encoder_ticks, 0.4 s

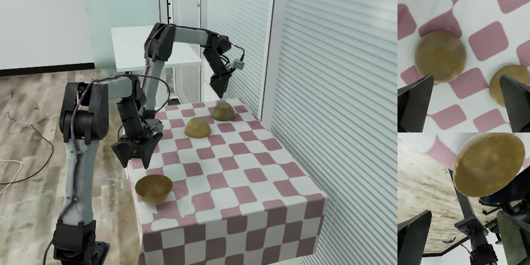R joints 85 119 104 -83 15 20, 62 23 120, 24 -15 -96, 88 -38 28, 86. L joints 47 110 95 -59 29 50, 320 564 142, 52 -15 -84, -15 -98 9, 87. Camera 336 -804 725, -8 86 -50, 100 9 0
3011,3404,3235,1108,2215,2272,86,2581,3296,3129,1375,2380,2613,87

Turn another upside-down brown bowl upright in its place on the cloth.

3013,3391,3249,1102,2220,2275,87,2598,3326,3102,1448,2350,2635,87
